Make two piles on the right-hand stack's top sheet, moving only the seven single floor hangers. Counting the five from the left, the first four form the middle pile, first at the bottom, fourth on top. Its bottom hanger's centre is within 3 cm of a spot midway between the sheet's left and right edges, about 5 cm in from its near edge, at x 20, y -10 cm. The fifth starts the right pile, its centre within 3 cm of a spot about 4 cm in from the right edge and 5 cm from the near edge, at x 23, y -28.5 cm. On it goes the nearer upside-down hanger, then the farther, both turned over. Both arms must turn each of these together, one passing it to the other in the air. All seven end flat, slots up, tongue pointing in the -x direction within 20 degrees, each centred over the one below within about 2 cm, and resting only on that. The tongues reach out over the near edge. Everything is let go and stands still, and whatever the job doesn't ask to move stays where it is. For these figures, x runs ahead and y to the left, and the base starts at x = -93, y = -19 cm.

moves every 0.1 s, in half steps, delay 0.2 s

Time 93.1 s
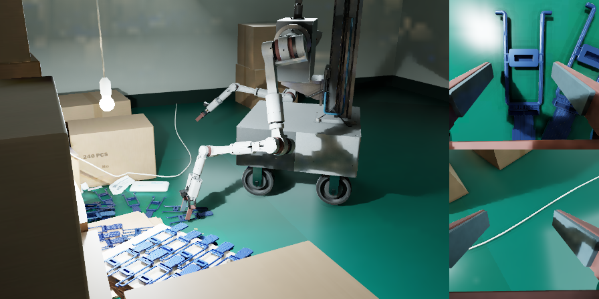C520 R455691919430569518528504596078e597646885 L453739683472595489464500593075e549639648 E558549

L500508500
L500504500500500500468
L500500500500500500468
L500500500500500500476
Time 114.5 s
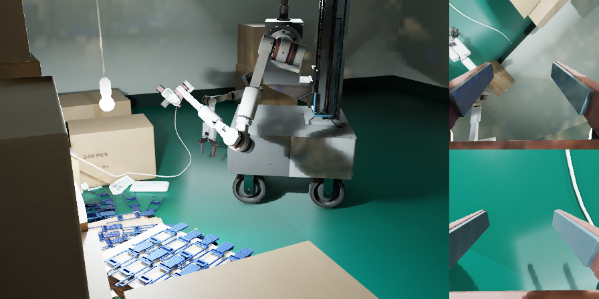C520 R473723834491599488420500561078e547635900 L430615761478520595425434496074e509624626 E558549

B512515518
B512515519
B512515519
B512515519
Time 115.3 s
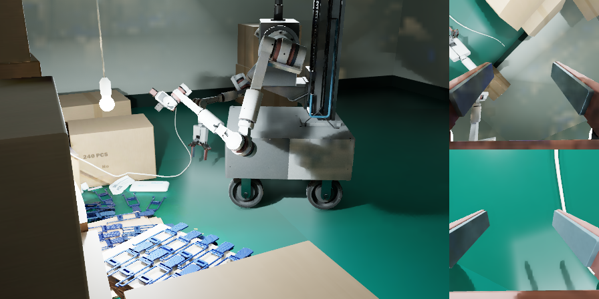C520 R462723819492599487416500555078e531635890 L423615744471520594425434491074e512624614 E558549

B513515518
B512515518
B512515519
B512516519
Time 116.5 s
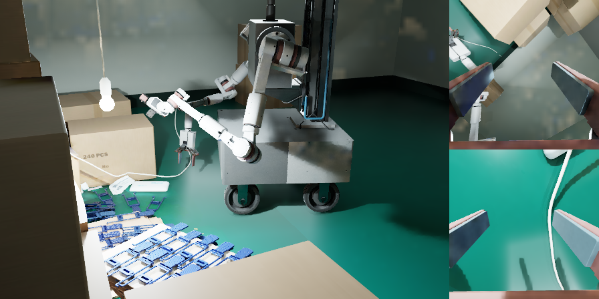C520 R446723797493599486411500546078e508635874 L415615718462520590427434483074e516624598 E558549

B512515519
B512516519
B513516519
B513516519
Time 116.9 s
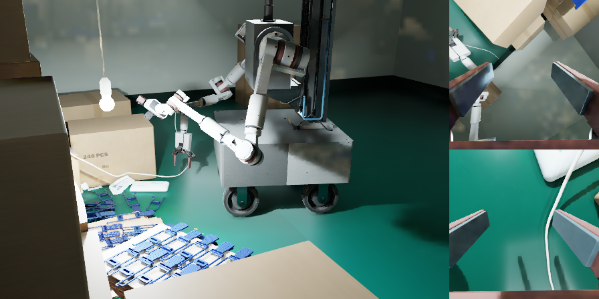C520 R441723787494599486410500543078e499635867 L413615707458520589427434480074e519624592 E558549

B513515518
B513515518
B512515518
B512515519
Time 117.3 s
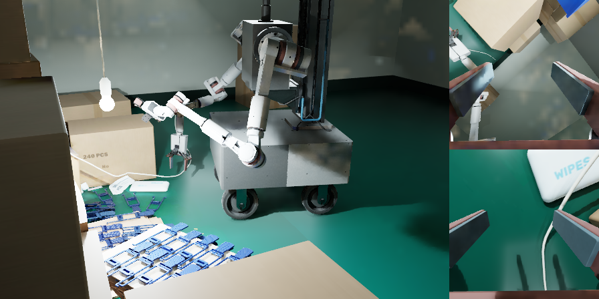C520 R436723779494599486408500540078e492635861 L411615698455520587428434478074e521624586 E558549

B512516519
B512516519
B513516519
B513515519
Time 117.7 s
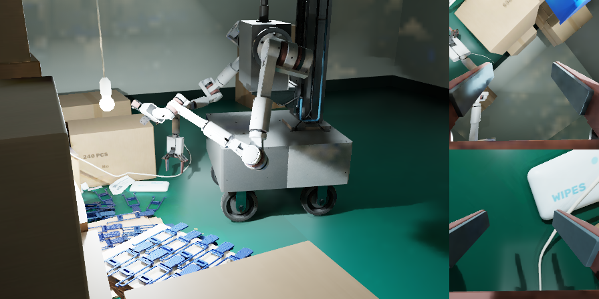C520 R433723772494599486407500537078e486635855 L410615690453520586429434476074e523624581 E558549

B513515518
B513515518
B512515518
B512515519
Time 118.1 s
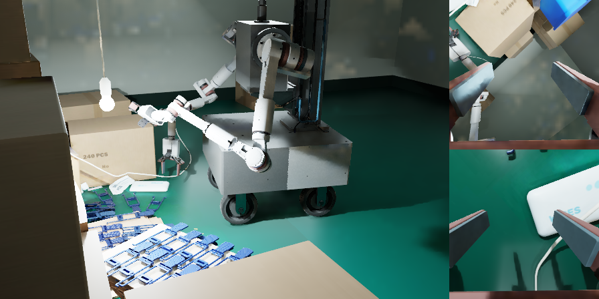C520 R428723762495599486406500533078e478635847 L409615679449520584430434473074e526624575 E558549

B512515519
B512515519
B513515519
B513515519
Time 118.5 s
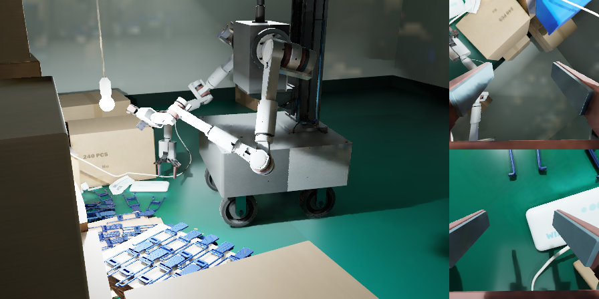C520 R425723754495599485405500530078e473635841 L409615671447520582430434471074e529624570 E558549

B513516518
B513516518
B513516519
B513515519
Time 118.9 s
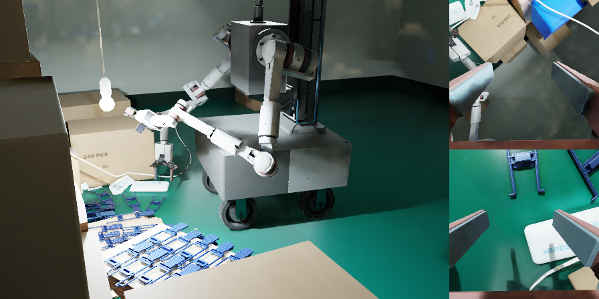C520 R422723744496599485404500527078e465635833 L408615660444520580432434468074e532624565 E558549

B513515519
B512515519
B512515518
B512515518
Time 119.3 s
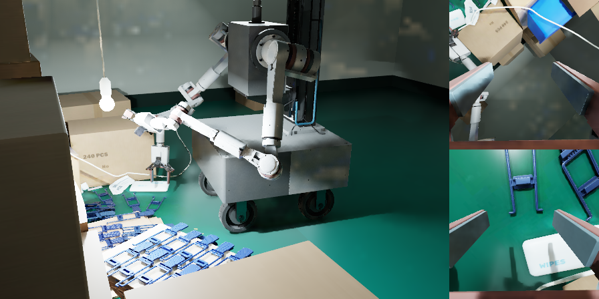C520 R419723735497599485403500523078e459635825 L408615651441520578433434466074e535624560 E558549

B513515518
B513515519
B513515519
B513515519
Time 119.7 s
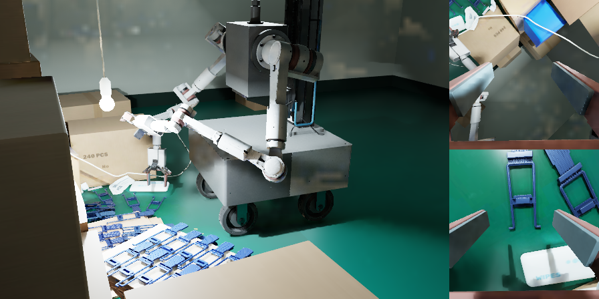C520 R416723726497599485402500520078e454635817 L408615642438520576434434464074e539624555 E558549

B513515519
B513515518
B513515518
B509512513
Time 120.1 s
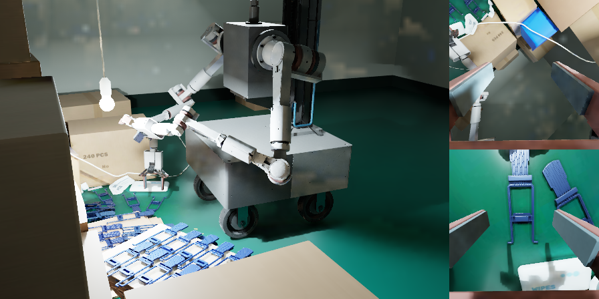C520 R414723717498599485401500516078e448635810 L409615632436520574435434461074e542624550 E558549

B506508508
B503504505
hold
hold
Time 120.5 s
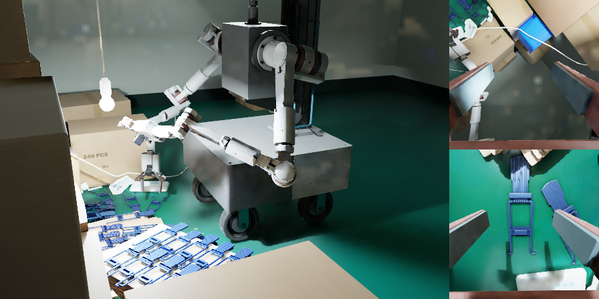C520 R412723710498599485401500514078e444635803 L410615625434520572436434460074e545624546 E558549

hold
E185542
E185542
E230516
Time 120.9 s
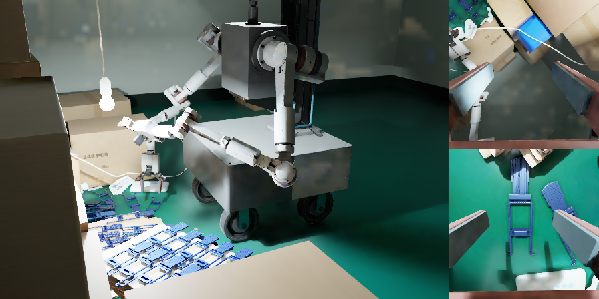C520 R412723709498599485401500514078e444635803 L410615625434520572436434459074e545624546 E558549

E301501
E372500
E443500
E488500
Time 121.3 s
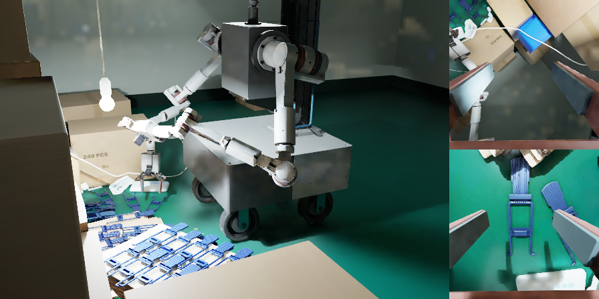C520 R412723709498599485401500514078e444635803 L410615625434520572436434459074e545624546 E505558

hold
hold
R502532501e508506494
R506594502e522516484
R508604507e525518481
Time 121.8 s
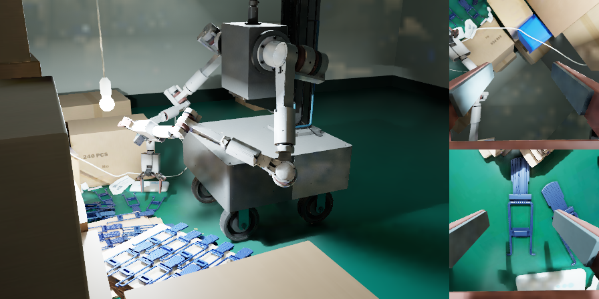C520 R412723709498599485401500514078e444635803 L410615625434520572436434459074e545624546 E496558

R511552506e513510492
R506510502
hold
hold
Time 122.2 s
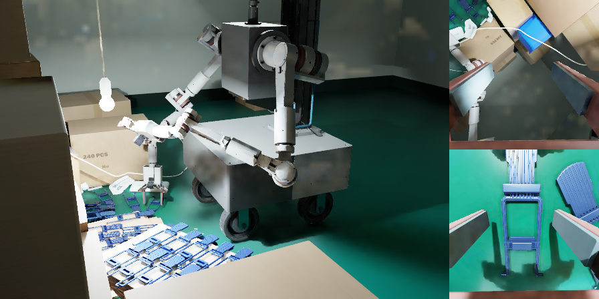C520 R413739711498599485401500514078e448637800 L410615625434520572436434459074e545624546 E496558

hold
R499510497
R497518495
R501516498
R502508501
R500504500500502500465e515508494
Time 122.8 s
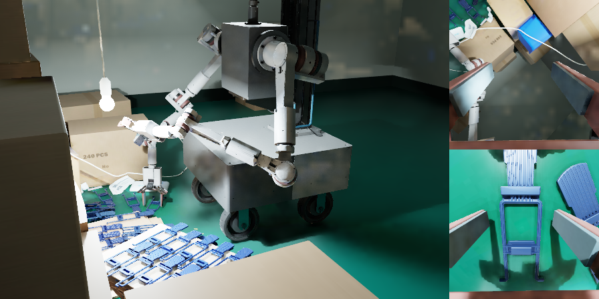C520 R413741710498599485401500514078e448638799 L410615625434520572436434459074e545624546 E496558

R500502500500502500465e512508496
R501500498500500500474
R502502507502500501491
R501496503500500500491
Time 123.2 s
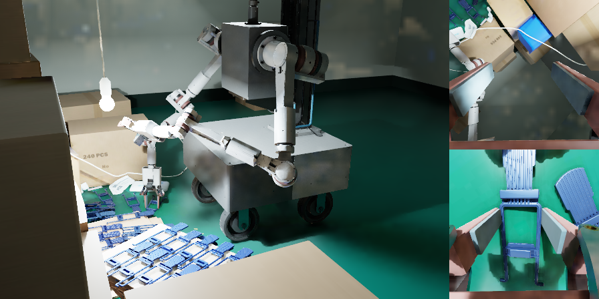C520 R413741709498599485401500514053e449638798 L410615625434520572436434459074e545624546 E496558

R502500501500500500491
hold
hold
R499496502
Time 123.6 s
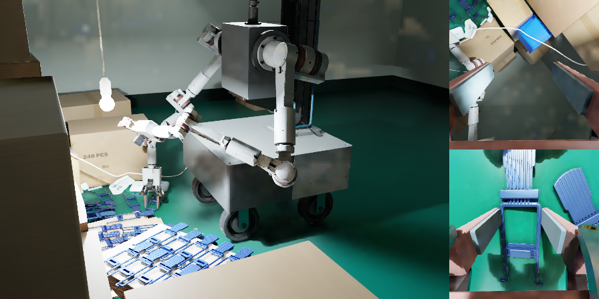C520 R412741709497599484401500515053e449638798 L410615625434520572436434459074e545624546 E496558

R499492502
R502486507
R503478511
R501482517
R500486519
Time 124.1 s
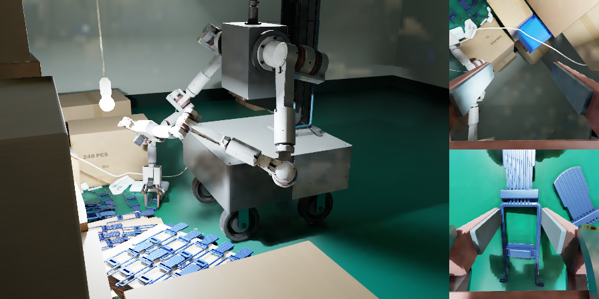C520 R413739710498599485401500514053e449638799 L410615625434520572436434459075e545624546 E496558

R501458511
R499428502
R498454499
R496488499
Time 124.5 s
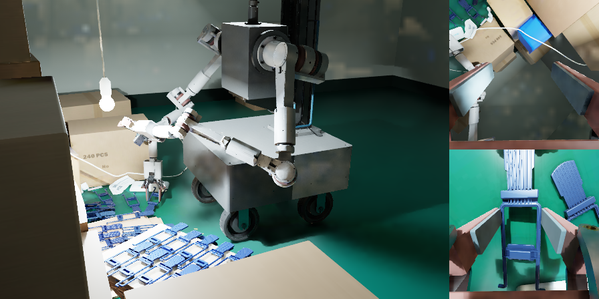C520 R414732713498599486401500514053e449637804 L410615625433520572436434459075e545624546 E496558

hold
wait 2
R500530500
R500560500
R502560501
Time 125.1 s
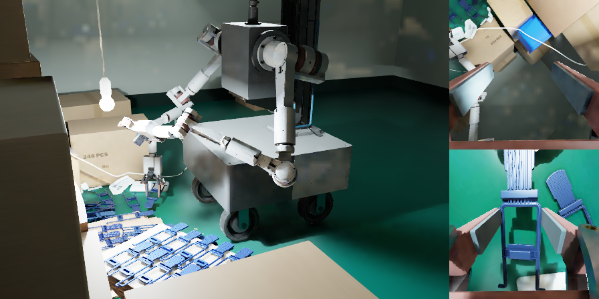C520 R413728713498599485401500515053e448636805 L410615625433520572436434459075e545624546 E496558

R504540501
R502522501
R503514499
R503512499
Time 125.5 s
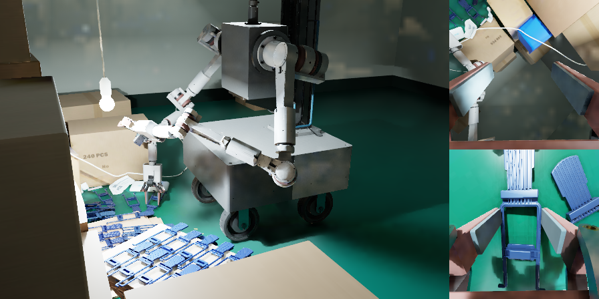C520 R413738713497599485401500515053e449638803 L410615625433520572436434459075e545624546 E496558

R500508500
R502504501
R502502501500498500525
R500502500500498500525
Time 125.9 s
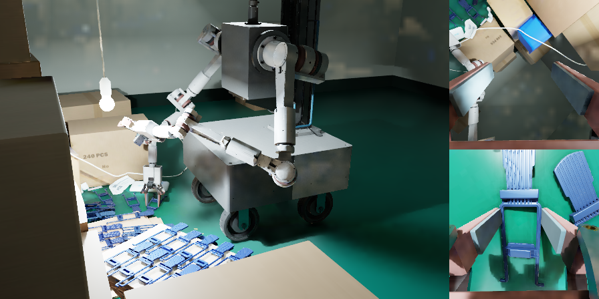C520 R413740713497599485401500515052e450638802 L410615625433520572436434459075e545624546 E496558

R500500500500500500518
hold
R500496500
R500494500
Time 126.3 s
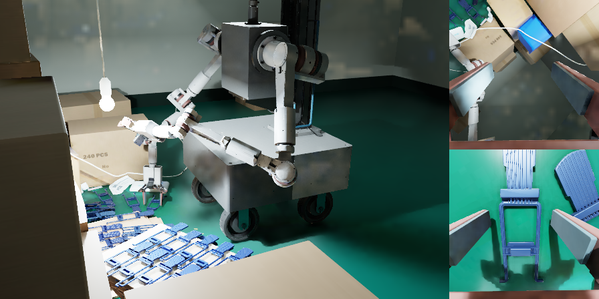C520 R413741713498599485401500514075e450638802 L410615625433520572436434459075e545624546 E496558

R500470500
R500448500
R498440499
R498440499
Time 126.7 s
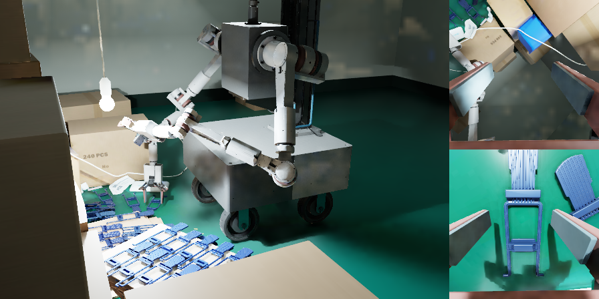C520 R414738713498599485401500514075e450638803 L410615625433520572436434459075e545624546 E496558

R496466499
R496490499
hold
hold
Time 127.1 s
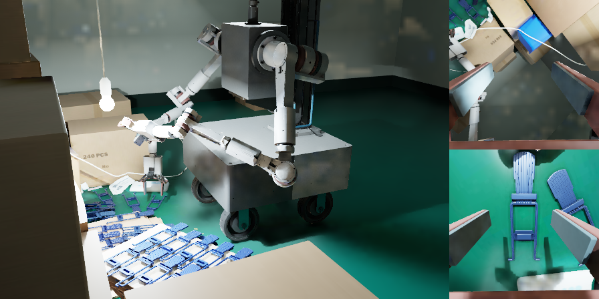C520 R414728713498599485401500514075e448636805 L410615625433520572436434459075e545624546 E496558

R497524501e505504497
R494566506e512510489
R499574510e513510487
R503536505e506504494
R501508503
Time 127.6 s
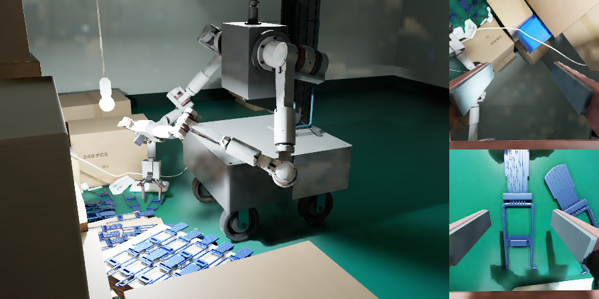C520 R411733713497599484401499514075e449637804 L410615625433520572436434459075e545624546 E496558

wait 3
R504502499
R509504499
R507514498
R503522499
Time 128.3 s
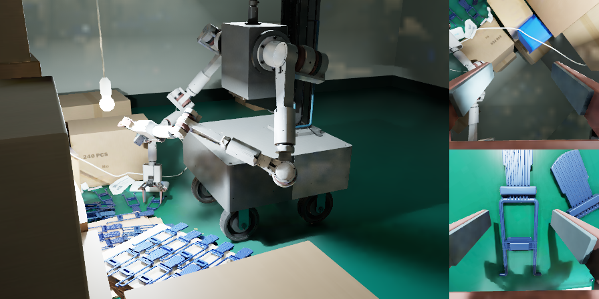C520 R412739714498599485401500514075e450637803 L410615625433520572436434459075e545624546 E496558

R502516501
R502510501
R500506500500500500468
R500502500500500500468
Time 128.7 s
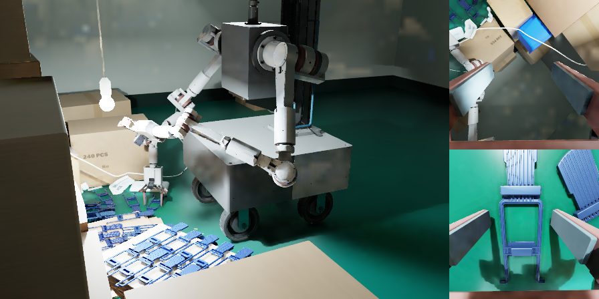C520 R413742714498599485401500514075e450638802 L410615625433520572436434459075e545624546 E496558

R500500500500500500476
R505502504500500500489e510504501
R503492503500500500489
R503492503500500500489
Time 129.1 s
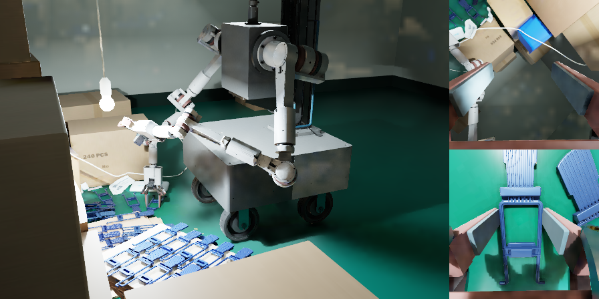C520 R413742713497599485401499514055e450638802 L410615625433520572436434459075e545624546 E496558

R500470500
R500448500
R496440499
R498440499
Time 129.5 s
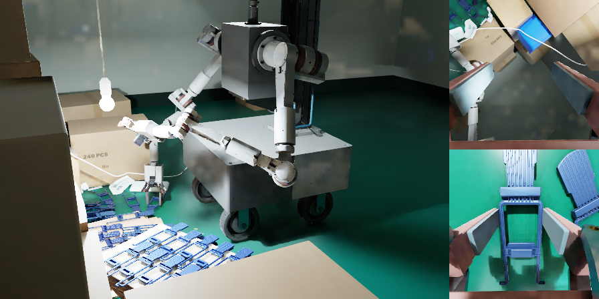C520 R414738714498599485401500514055e451638804 L410615625433520572436434459075e545624546 E496558

R496464499
R496492499
hold
hold
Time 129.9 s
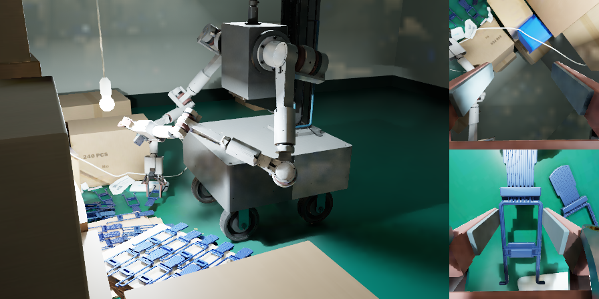C520 R415729714498599485401500514055e450637806 L410615625433520572436434459075e545624546 E496558

R501498498e499500497
R504496489499496497490e496500492
R508490477496490492490e494500487
R509484465491486491490e491500484
R509478454487484489490e487498481
R512470445485480487490e484498473
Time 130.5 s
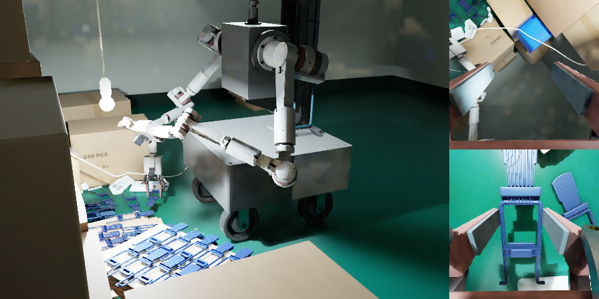C520 R416727711502598483400504509055e449637804 L410615625433520572436434459075e545624546 E496558

R513460435482476485490e482498466
R514450425477474486490e482498466
R513438418473472487490e478496463
R513426410466470487490e478494459
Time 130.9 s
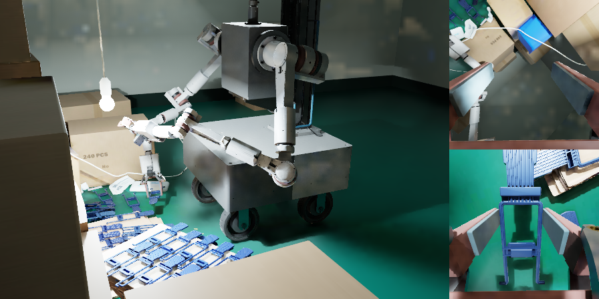C520 R418721700514595473401513494055e446636800 L410615625433520572436434459075e545624546 E496558

R511416409464470488490e478492459
R509402404460470489490e475490454
R504394404456470492490e477490454
R502380406451470494490e475488454
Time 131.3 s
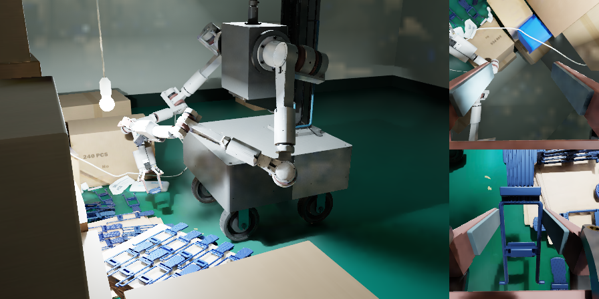C520 R422706682531585457407518467055e441635792 L410615625433520572436434459075e545624546 E496558

R498372411448472498490e477486456
R494364416444476498490e478486457
R490358423443478500490e478484457
R485358432444480504490e479482455
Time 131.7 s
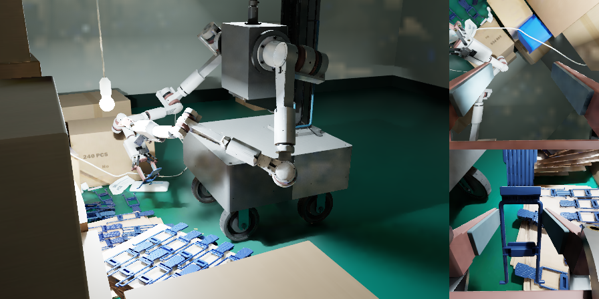C520 R423677660549559436420502440055e435632781 L410615625433520572436434459075e545624546 E495558

R482356441443484506490e480482458
R480360451444488504490e484482461
R477366461448492506490e485482463
R475376468451494507490e486482466
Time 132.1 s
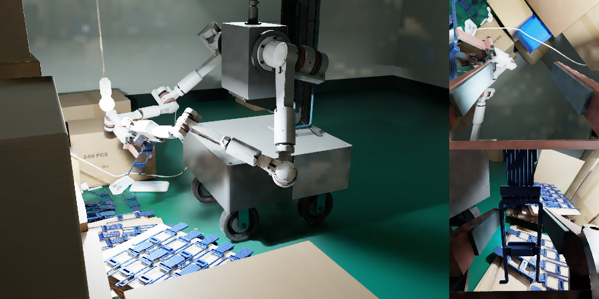C520 R419647646557530424429471435055e431628772 L410615625433520572436434459075e545624546 E495558

R477386475454496506490e487484468
R478402482460500506490e490486473
R480418489466500506490e492488479
R485436493475500504490e494490481
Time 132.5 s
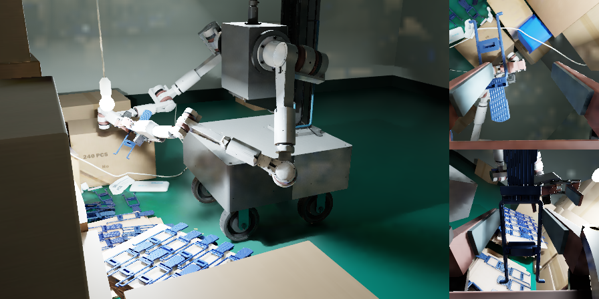C520 R415623640560507420433449446055e429625765 L410615625433520572436434459075e545624546 E495558

R489452496482500504490e496492486
R492474497489500503490e496496492
R496490499e499498497
hold
